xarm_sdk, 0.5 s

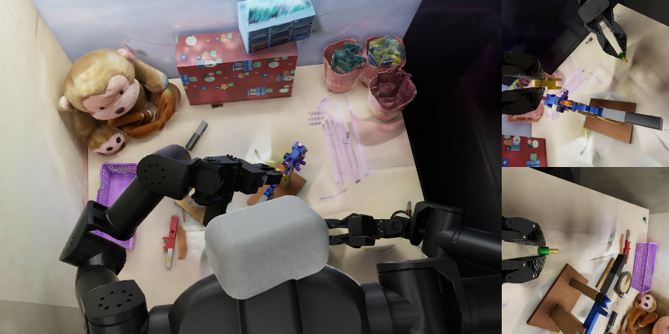R 232 -176 91, 17 73 -66, 98 -11 14, 13. L 360 -71 270, 25 -63 -73, 65 67 -35, 10. Camera 6 15 1266, 35 -2 -93, -10 -99 -2
right.set_servo_cartesian([231.7, -175.9, 91.4, 168.1, -48.0, 92.5])
right.set_gripper_position(123)
left.set_servo_cartesian([360.0, -71.4, 270.2, -154.2, 35.4, 151.7])
left.set_gripper_position(90)

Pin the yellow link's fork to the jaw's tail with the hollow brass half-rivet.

right.set_servo_cartesian([295.1, -159.2, 130.3, 170.9, -50.8, 71.2])
right.set_gripper_position(0)
left.set_servo_cartesian([385.4, -81.3, 257.4, -178.4, 42.5, 139.4])
left.set_gripper_position(0)
